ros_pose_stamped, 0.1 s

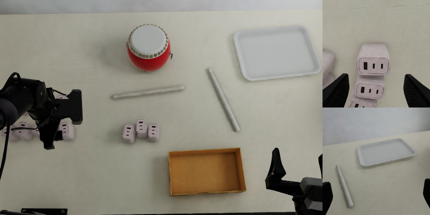R 177 -310 209, 96 -4 -26, -6 -100 -6, 100. L 261 294 87, 0 1 -100, -98 -20 0, 62. Camera 17 -13 858, 38 3 -93, 5 -100 -1
right_pose: {position: {x: 0.1767, y: -0.3104, z: 0.2087}, orientation: {x: -0.792, y: 0.043, z: -0.609, w: 0.008}}
right_gripper: {position: 0.0998}
left_pose: {position: {x: 0.2613, y: 0.2936, z: 0.0870}, orientation: {x: -0.773, y: 0.634, z: 0.005, w: 0.004}}
left_gripper: {position: 0.0623}

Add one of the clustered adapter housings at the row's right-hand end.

left_pose: {position: {x: 0.2645, y: 0.2899, z: 0.0832}, orientation: {x: -0.770, y: 0.638, z: 0.001, w: 0.001}}
